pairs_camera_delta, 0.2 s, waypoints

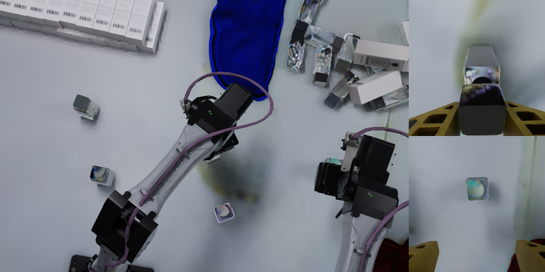R 291 92 1073, 8 -5 100, 98 18 -7, 66. L 13 24 1159, -1 21 98, 92 -39 9, 31. Camera 1259, 0 -18 -98

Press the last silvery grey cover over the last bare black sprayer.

R: grip=+1 | L: position x=+5 y=-1 z=-5 rotation rx=+0.3 ry=+0.2 rz=-0.3 grip=-31
